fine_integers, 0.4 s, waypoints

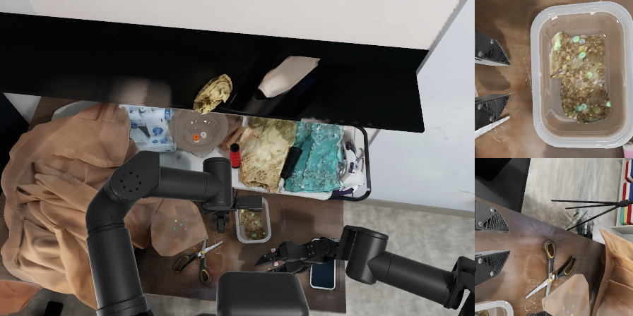R 245 -31 120, -17 69 -70, 97 23 -1, 24. L 397 104 37, 0 -1 -100, -99 -13 0, 40. Camera -2 40 1281, 46 3 -89, 10 -99 2
24509,-3135,12013,-15157,-19186,-6267,2430,39695,10421,3707,23609,-20638,93,3961

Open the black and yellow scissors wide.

24495,-3125,12023,-15129,-19185,-6269,2463,39778,10305,1964,23617,-20694,119,4026
